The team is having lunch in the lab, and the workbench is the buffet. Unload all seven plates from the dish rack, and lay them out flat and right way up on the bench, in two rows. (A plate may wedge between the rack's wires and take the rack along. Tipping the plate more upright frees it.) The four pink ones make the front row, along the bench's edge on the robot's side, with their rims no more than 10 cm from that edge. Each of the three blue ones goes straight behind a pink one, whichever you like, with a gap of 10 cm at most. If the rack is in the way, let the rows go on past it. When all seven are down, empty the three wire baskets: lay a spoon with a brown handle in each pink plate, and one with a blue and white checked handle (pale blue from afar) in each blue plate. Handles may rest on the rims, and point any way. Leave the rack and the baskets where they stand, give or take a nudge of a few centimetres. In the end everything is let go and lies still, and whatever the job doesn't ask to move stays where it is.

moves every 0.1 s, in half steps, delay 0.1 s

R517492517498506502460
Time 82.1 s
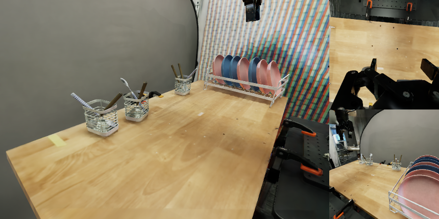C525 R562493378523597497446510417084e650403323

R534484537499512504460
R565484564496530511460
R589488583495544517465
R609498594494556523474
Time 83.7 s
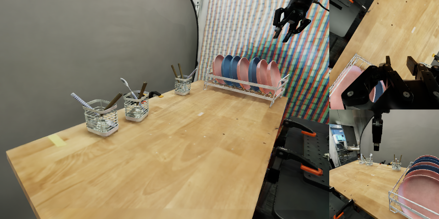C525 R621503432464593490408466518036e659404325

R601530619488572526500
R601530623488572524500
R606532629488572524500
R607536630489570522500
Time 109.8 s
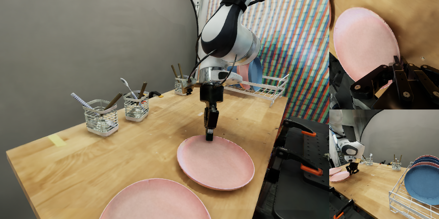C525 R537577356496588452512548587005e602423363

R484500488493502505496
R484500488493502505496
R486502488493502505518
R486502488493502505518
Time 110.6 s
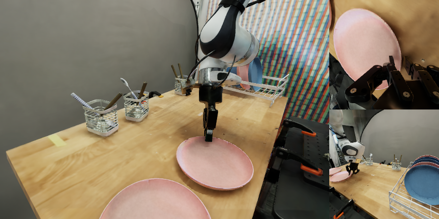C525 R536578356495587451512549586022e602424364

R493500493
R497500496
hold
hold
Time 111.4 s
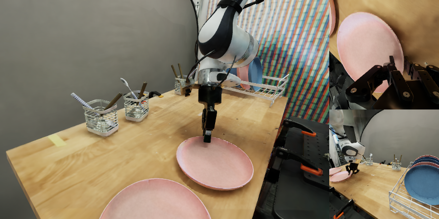C525 R535578355493586449512551585022e602424364

hold
R506480513
R510460527
R531436554508494501514
R551416575512490502514
R584406602525482504511
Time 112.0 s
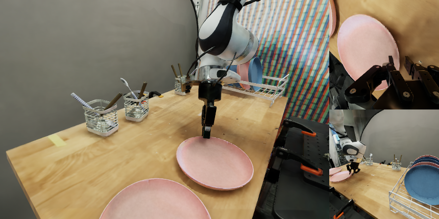C525 R535573361491587451511550586034e606421363

R612402615534476507500
R631406620540472508500
R641408621544470507500
R643412620546470509500
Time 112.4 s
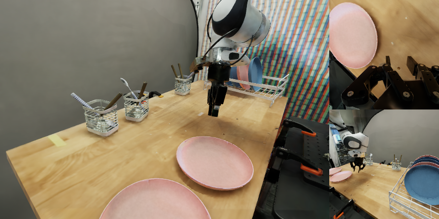C525 R548562380490593465498535594036e617413356

R641416621548470510500
R639420621548470510500
R637424619546470511500
R635426620546470511500
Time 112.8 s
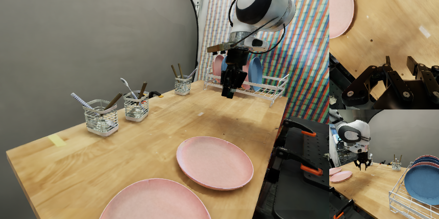C525 R565551401486598485483512598036e629406347

R633426618546470511500
R631428616546470509500
R628428615546470509500
R624430615544470511500
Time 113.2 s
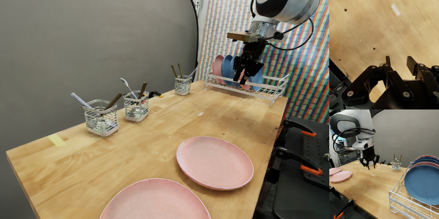C525 R584542422480598506470488595036e638403340

R622432614544470511500
R616434615543470513500
R610434614543470513500
R600434617541470516500
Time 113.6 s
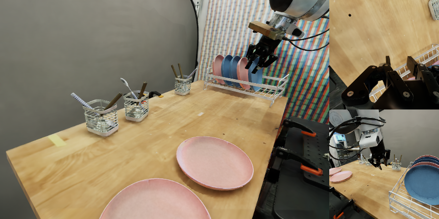C525 R604533441472593524458466584036e644403338

R593432625541470516500
R590434631543470515500
R587438636541470516500
R583448636539470514500
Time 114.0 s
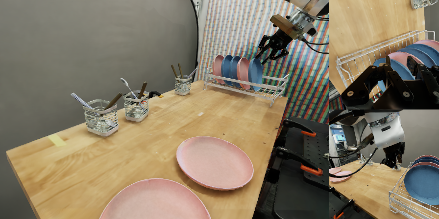C525 R620523459460583539452445568036e648403341

R579456637536472512500
R568472629528478508500
R558486620521484503500
R534500586510490500500
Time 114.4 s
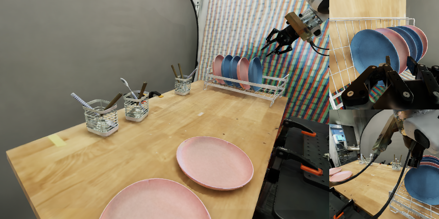C525 R632516476450573548449431552036e646405349

R515506554504494497500
R503508528
R496502515
R495498507
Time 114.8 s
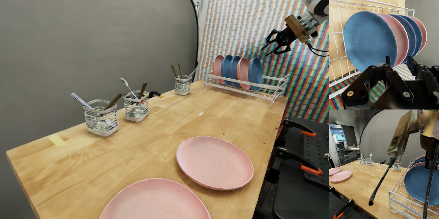C525 R635518482451573548447431550036e643407356

R495494505
R496496503
hold
hold
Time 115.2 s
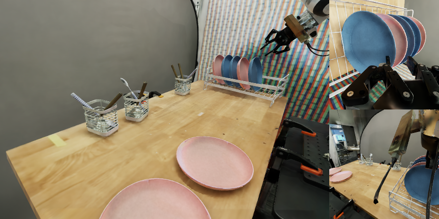C525 R634517482450572548447431549036e643407357

hold
hold
hold
hold
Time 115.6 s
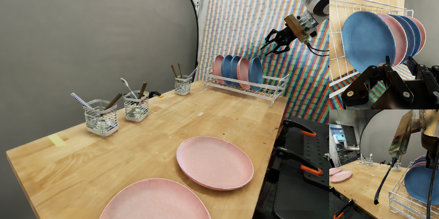C525 R634517482450572547447431549036e643407357

hold
hold
R490514512
R479530522498502498500
R472542529495502497500
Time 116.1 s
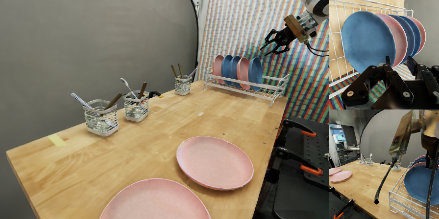C525 R633518483450572548448431550036e641408358

R467552534495502495500
R469552533497502494500
R475548532
R486534525
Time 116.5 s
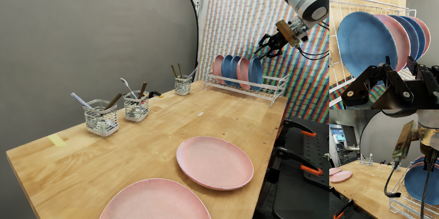C525 R628524487451574546447432552036e637410364

R497520517
R502508512
R503502508
R501500504502502500464
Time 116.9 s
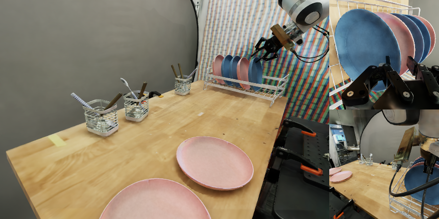C525 R627527489451574546447433552036e634412367

R501502504502500498464
R502504502500500498468
R502504502500500498478
R504504501500502498487
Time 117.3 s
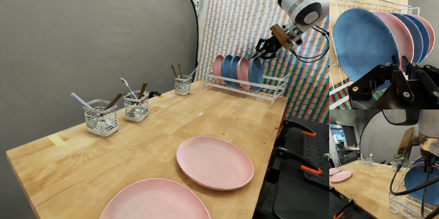C525 R626527489451574547447433551005e634412367

R504504499
R511494494505502503500
R518484487508502509500
R518466485510500511496
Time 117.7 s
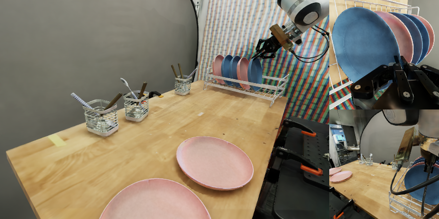C525 R627527490451573548448432551005e635412367

R515448479510498511496
R503424481508498511496
R493404483506498509496
R485398482503496508496
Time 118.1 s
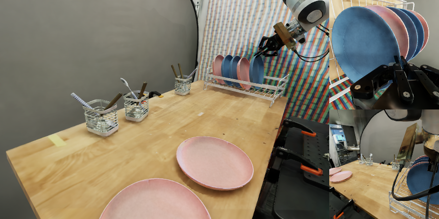C525 R630520491450569552450428548005e637410364

R483398483499498506496
R485428480
R487456480
R488480478
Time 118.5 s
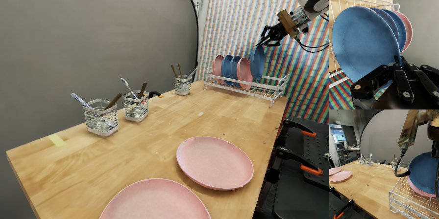C525 R629508492448567553451426546005e641408359

R490494477
R490498475
R490496477
R491494479
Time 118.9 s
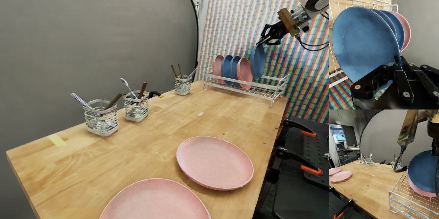C525 R628509491448568552451427547005e641407358

R495492485
R500492490
R503496495
hold
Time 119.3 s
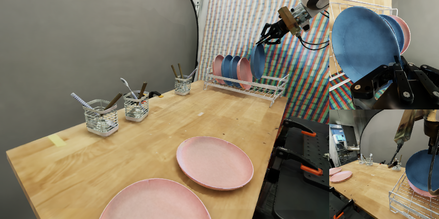C525 R627507489448568551451427548005e642407356

hold
R498502502
R499502504
R499502504
R501502504
R501502504
R501502504
R501502504
R501502504
R486486490492508501496
R471472474484516503496
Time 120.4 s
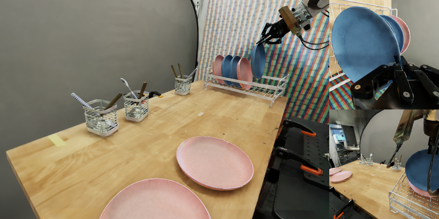C525 R627507489448569551452427549005e643406354

R443468438472530505496
R419468404467540509496
R404482374461546512496
R427488388471536511496
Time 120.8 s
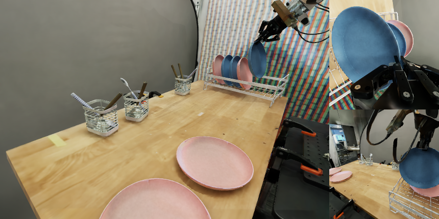C525 R618505481456577547462437568005e645404348

R434500381471536511496
R460502407479528509496
R452512394473534508496
R468510418479528508496
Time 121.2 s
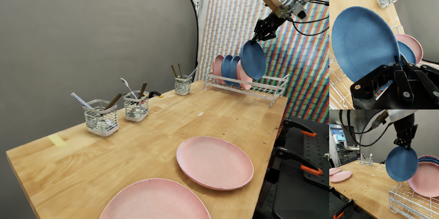C525 R607506467460581542476446581005e648403338

R453518398471536509496
R439526378465544510496
R426536356457550509496
R420542343453554510496
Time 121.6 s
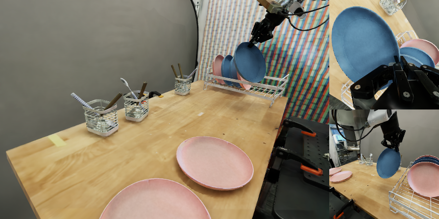C525 R597510453464586535495461592005e649402331

R421544339451556510496
R427546342451558510496
R430548345449558508496
R431550349449558508496
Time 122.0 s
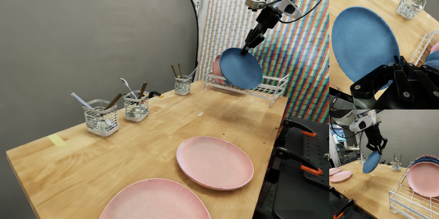C525 R582518430467592522523485596005e647403324

R427552352449558508496
R419554355449558510496
R411556354447558513496
R404560358447558513496
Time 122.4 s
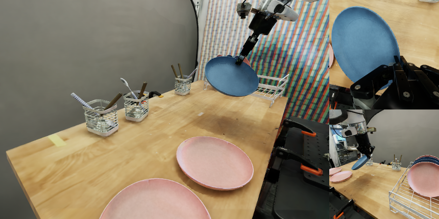C525 R570526409468594508549510587005e644403322

R398566363445558511496
R394574371445558511496
R389580380445558511496
R377586394449556510496
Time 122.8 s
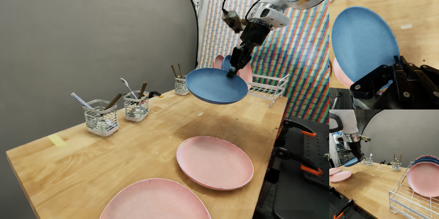C525 R556536388463593493569533564005e639403326

R369592406451552510496
R359604422463542508496
R354614435473532507496
R353622457482520503496
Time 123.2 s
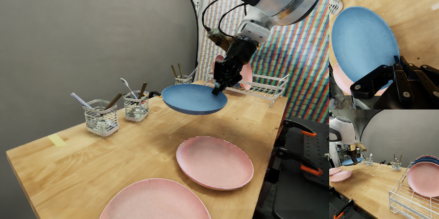C525 R538548373457589484579546540005e625406339

R356626475488512504496
R370620501492506503496
R384612519496504503496
R407594527496504503496
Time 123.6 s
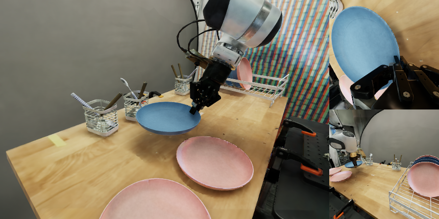C525 R521564369457588481581547535005e608416353

R424578529e430580568
R447562523
R464550516
R477536510
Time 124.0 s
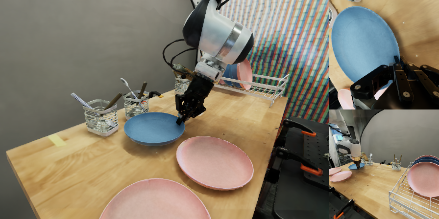C525 R514574372457588481582547533005e598425362

R485522507
R487512504
R488504504
R490502502
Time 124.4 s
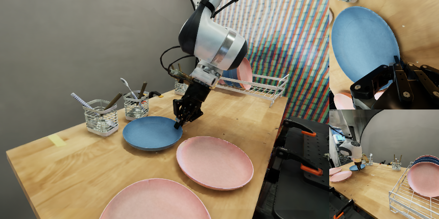C525 R513577373457588481581547534005e596429364

R490502502
R492502501501502504518
R492504501501502504518
R492504499501502504516
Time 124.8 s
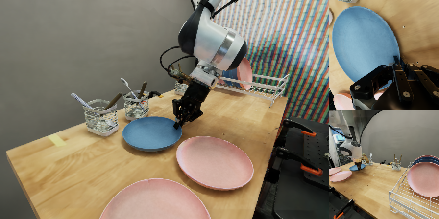C525 R512577373457588481581547534015e596429364

R494504501501502504507
R496504501
R496504501
R498504500
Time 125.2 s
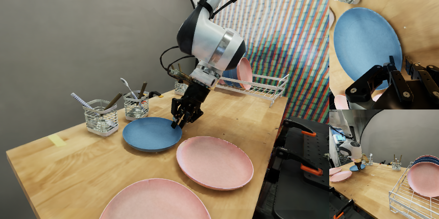C525 R512577373455588482581548534022e596430365

hold
hold
hold
hold
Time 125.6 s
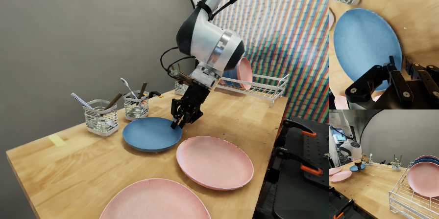C525 R512578373455587482581549534022e596430366

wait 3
R513478508
R525456516
R551434540508490499514
R576416558513480496514
R608406578521466492511
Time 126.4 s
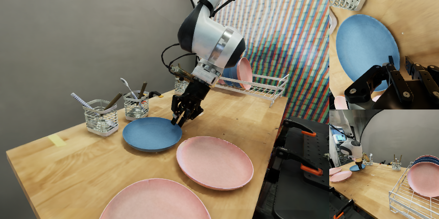C525 R514573379455588485579547539034e600426364

R630404588529456489500
R645406594534450486500
R651412595536448486500
R653418594538444486500
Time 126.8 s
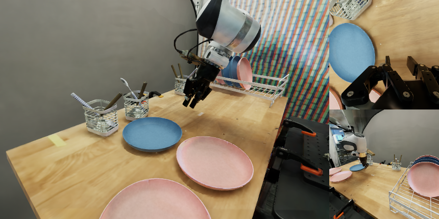C525 R529561398461592493569534564037e610417359

R653422594538442486500
R651426595538440486500
R647430593538440486500
R645432594538440486500
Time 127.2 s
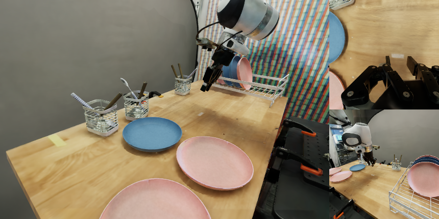C525 R548551418466594505549513586037e621410354

R643434594538440486500
R641436594538440486500
R639438595540440485500
R635440595540440485500
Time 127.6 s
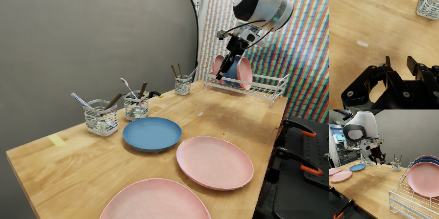C525 R567541437468593517522489597037e629407351

R632442598540440485500
R628442601540440487500
R621442606541442489500
R615442611541442491500
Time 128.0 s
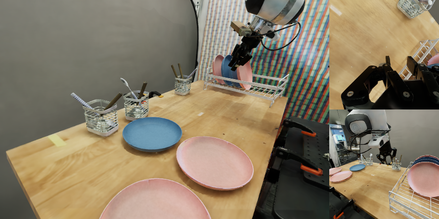C525 R587533455468590529491466594037e635406351

R610442616541442491500
R607446618539440492500
R603450623539440494500
R597460622536444494500
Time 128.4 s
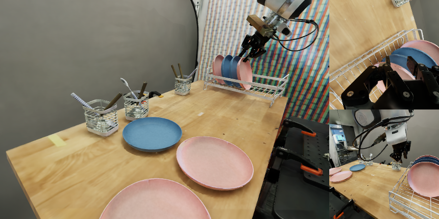C525 R605523473463584540463447577037e638406354

R591468621534446494500
R575484611526458496500
R562496603518468497500
R534506569508480499500
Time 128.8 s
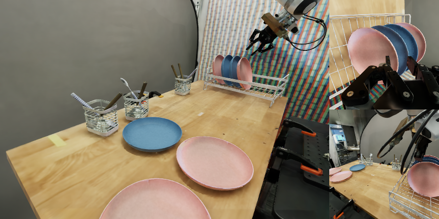C525 R620517490457578545446438557037e641409361

R511510541502488500500
R496510515498494502500
R490506502
R491502497
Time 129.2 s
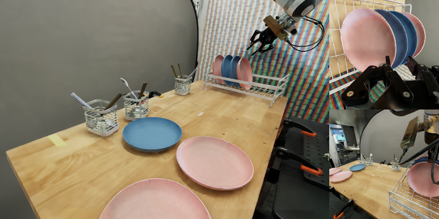C525 R622518496456578545443437553037e641411366

R491502495
R495502495
R499504496
R502504498
